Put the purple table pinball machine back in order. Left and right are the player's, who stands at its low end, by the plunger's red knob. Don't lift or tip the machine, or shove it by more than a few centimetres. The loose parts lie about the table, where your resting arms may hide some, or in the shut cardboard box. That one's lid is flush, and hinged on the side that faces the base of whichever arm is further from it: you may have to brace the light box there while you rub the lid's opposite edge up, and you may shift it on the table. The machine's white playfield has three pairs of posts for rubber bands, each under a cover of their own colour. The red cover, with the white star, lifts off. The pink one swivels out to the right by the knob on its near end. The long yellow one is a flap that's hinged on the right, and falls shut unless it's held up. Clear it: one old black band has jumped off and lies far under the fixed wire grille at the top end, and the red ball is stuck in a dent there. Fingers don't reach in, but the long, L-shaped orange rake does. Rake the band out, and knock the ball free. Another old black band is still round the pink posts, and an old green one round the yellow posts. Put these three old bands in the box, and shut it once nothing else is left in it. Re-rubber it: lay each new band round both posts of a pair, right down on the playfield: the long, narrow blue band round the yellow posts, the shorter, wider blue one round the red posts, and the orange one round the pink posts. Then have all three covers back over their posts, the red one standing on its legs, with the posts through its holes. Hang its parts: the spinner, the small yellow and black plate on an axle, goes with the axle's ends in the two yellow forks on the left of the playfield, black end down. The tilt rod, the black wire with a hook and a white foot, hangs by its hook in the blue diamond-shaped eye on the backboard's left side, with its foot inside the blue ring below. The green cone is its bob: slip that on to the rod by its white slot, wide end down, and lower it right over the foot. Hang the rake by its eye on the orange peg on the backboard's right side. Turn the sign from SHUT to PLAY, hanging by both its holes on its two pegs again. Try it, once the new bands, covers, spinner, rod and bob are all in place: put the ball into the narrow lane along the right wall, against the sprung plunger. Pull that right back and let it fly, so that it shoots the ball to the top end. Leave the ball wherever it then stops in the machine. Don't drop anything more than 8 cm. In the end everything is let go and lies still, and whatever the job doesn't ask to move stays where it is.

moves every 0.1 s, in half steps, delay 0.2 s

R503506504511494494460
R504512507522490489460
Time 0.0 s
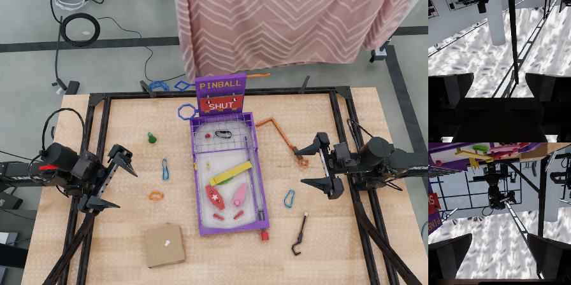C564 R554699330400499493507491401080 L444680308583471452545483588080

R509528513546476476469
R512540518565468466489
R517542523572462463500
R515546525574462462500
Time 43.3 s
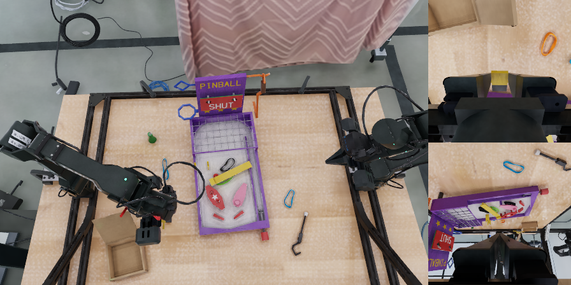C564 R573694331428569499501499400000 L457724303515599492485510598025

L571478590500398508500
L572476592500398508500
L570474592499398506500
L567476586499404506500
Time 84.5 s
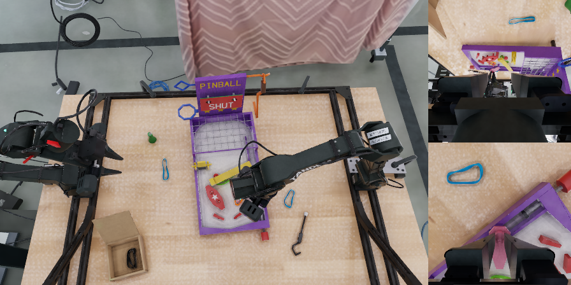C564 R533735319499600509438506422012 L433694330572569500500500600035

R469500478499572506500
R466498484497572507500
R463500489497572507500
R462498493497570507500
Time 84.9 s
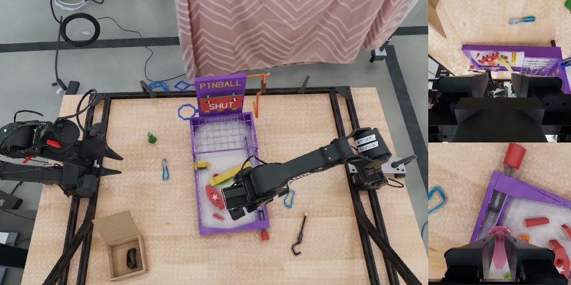C564 R527736315499600509408503462012 L433694330572569500500500600035

R463498497497572507500
R464498503497570507500
R464496505497568505500
R473496506499552504500
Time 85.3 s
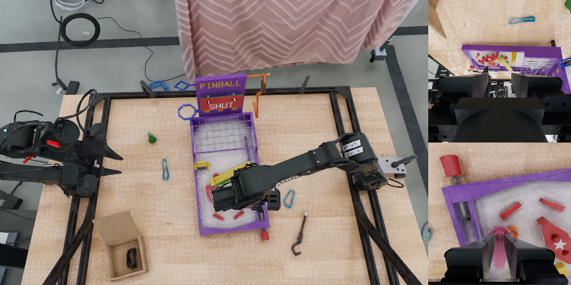C564 R519736313499600509401498511012 L433694330572569500500500600035

R480498504498536502500
R490500502498516502500
hold
hold
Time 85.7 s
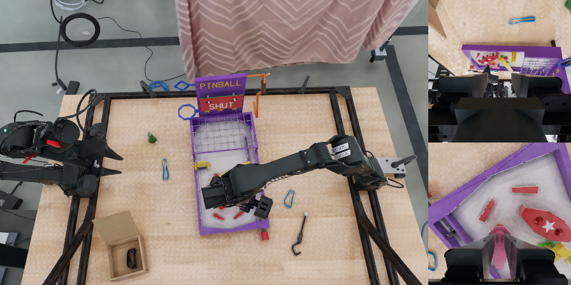C564 R514736315500600509409496542012 L433694330572569500500500600035

hold
hold
R500500498500500500512
R500500498500500500512
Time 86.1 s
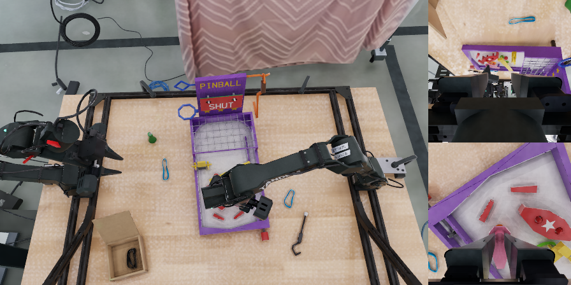C564 R514736315500600509410496543012 L433694330572569500500500600035

R500500500500500500508
hold
hold
hold
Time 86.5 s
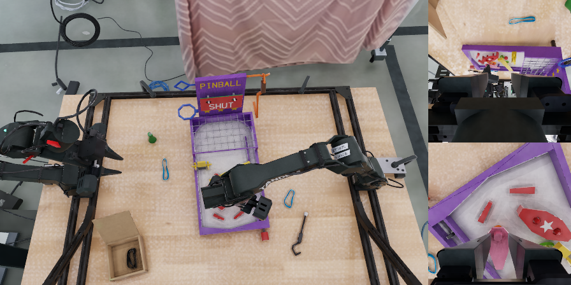C564 R514736314499600509410495543024 L433694330572569500500500600035

R502484500
R502466498
R503456514500512500500
R502458530500524502500
R505478562499546504500
R505498583499562506500
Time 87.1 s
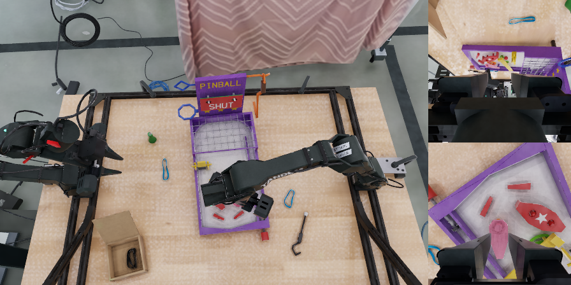C564 R514729316500600509412496547024 L433694330572569500500500600035

R505508597499570504500
R505506597497570507500
R504504571497552505500
R503504544498534502500
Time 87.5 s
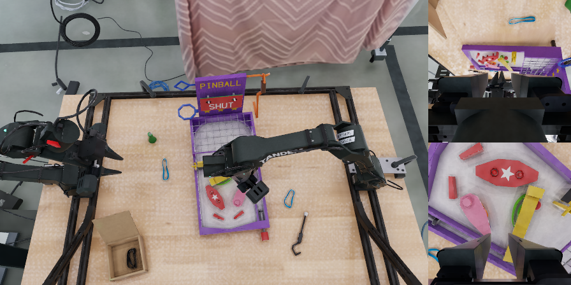C564 R515728333500600509440493579024 L433694330572569500500500600035

R499500516500514502500
R501500506
hold
hold
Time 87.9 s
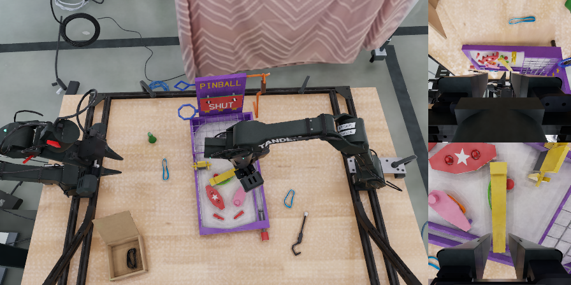C564 R515729341499600508457492590024 L433694330572569500500500600035

hold
R498510500500500500510
R498522500500500500510
R498532502500500500506
R500536502
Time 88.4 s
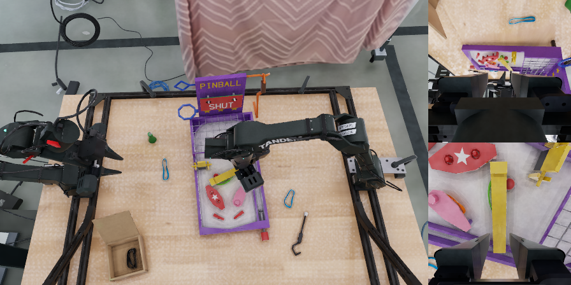C564 R515730341499600509457492590031 L433694330572569500500500600035

R501530504
R500522502
R498510502
hold
